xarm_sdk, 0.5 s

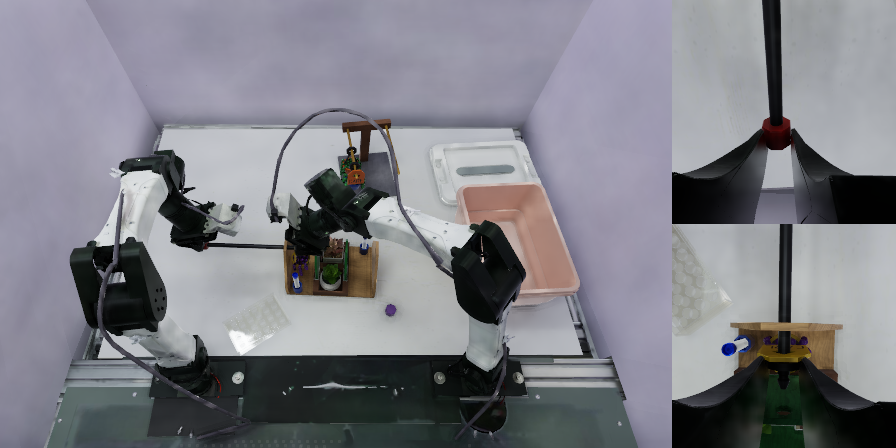R 266 88 126, 3 72 -69, 100 -4 0, 26. L 276 312 122, -4 -34 -94, -100 5 2, 22. Camera -174 6 948, 52 0 -86, 0 -100 0
right.set_servo_cartesian([266.0, 88.5, 126.1, -179.8, -46.3, 87.5])
right.set_gripper_position(239)
left.set_servo_cartesian([275.8, 311.5, 122.3, 178.5, -20.2, -92.1])
left.set_gripper_position(200)

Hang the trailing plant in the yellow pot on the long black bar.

right.set_servo_cartesian([266.0, 88.5, 126.1, -179.6, -46.3, 87.4])
right.set_gripper_position(0)
left.set_servo_cartesian([276.9, 292.9, 125.1, 179.4, -20.2, -92.5])
left.set_gripper_position(0)
